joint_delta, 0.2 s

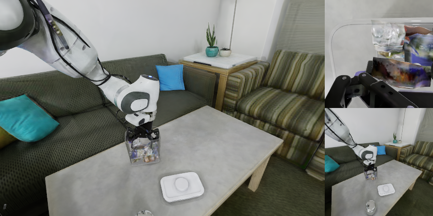R joints 20 89 -14 -53 31 133 123, 654 156 88, -13 13 -98, 77 -62 -18, 85. Camera 308 -325 616, 63 61 -48, 68 -73 -2

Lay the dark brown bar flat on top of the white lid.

R500500500499500500500470
